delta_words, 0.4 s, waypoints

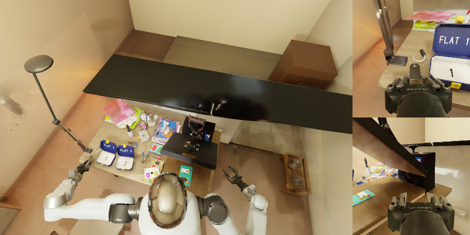R 392 1267 404, -48 27 83, 87 6 48, 53. L -723 1411 510, 3 56 83, 100 4 -6, 29. Camera 1455, 1 83 56, 100 -1 0

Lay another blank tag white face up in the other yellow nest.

R left 139 up 1 near 42 tipnear 9 ccw 21 tipleft 9 close 7 L right 144 up 49 near 1 tipaway 13 cw 9 tipleft 23 close 12
